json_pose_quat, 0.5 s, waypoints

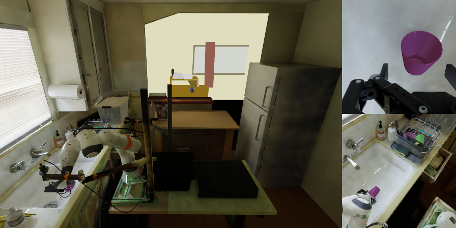R 519 60 89, 1 -53 -85, 100 0 1, 84. Camera -379 1182 1177, 2 -93 -37, -100 -2 0
{"arm": {"position": [0.519, 0.060, 0.089], "rotation": [0.199, 0.680, 0.680, -0.189], "gripper": 0.084}}

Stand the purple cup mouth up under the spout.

{"arm": {"position": [0.533, 0.052, 0.083], "rotation": [0.218, 0.665, 0.682, -0.213]}}
